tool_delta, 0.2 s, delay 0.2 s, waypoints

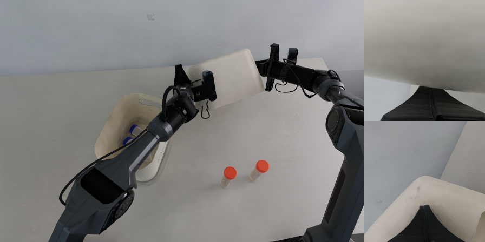R 248 582 589, -72 31 62, 11 94 -34, 0. L 10 588 495, 4 59 81, 20 79 -59, 0. Camera 733, 0 85 52, 100 0 0

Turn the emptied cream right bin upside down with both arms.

R495495516505494495500 L524484496510509501500
